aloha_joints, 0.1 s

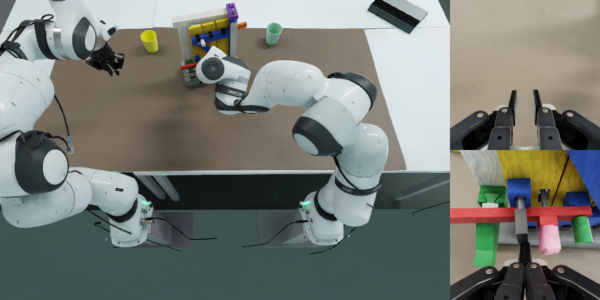R joints 71 19 -29 -114 -35 162 63, 532 96 131, 61 18 -77, 27 -96 -1, 0. L joints -14 -25 10 -134 5 116 -7, 451 424 235, 9 1 -100, 8 -100 0, 22. Camera -226 3 1034, 40 0 -92, -1 -100 0
[-0.250, -0.435, 0.182, -2.335, 0.087, 2.018, -0.120, 0.25, 1.241, 0.332, -0.510, -1.984, -0.618, 2.831, 1.097, 0.00]

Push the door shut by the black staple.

[-0.250, -0.435, 0.182, -2.335, 0.087, 2.018, -0.120, 0.25, 1.243, 0.380, -0.508, -1.909, -0.597, 2.778, 1.123, 0.00]
